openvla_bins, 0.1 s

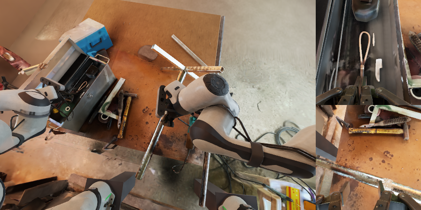R 28 49 659, -35 28 89, 9 -94 33, 54. L -524 -60 841, 24 -12 96, 90 41 -17, 6. Camera 934, -3 -33 -94

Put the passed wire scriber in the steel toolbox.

128 128 128 128 128 128 155 128 128 128 128 128 128 0
